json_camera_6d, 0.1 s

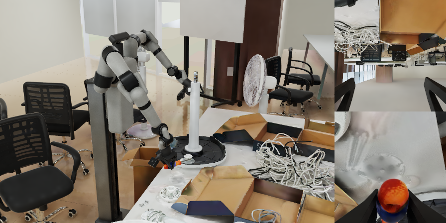R 12 286 1778, 20 84 50, -67 -26 70, 33. L 216 -112 2223, 75 65 -12, 41 -31 86, 89. Camera 965, 0 -94 -34
{"right": {"position": [0.012, 0.286, 1.778], "rotation": [-0.716, 0.475, -0.512, -0.669, -0.258, 0.697], "gripper": 0.033}, "left": {"position": [0.216, -0.112, 2.223], "rotation": [-0.524, 0.690, 0.500, 0.408, -0.312, 0.858], "gripper": 0.089}}

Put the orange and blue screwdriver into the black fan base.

{"right": {"position": [0.035, 0.273, 1.798], "rotation": [-0.718, 0.497, -0.487, -0.657, -0.253, 0.710], "gripper": 0.000}, "left": {"position": [0.216, -0.112, 2.223], "rotation": [-0.524, 0.690, 0.500, 0.408, -0.312, 0.858], "gripper": 0.090}}
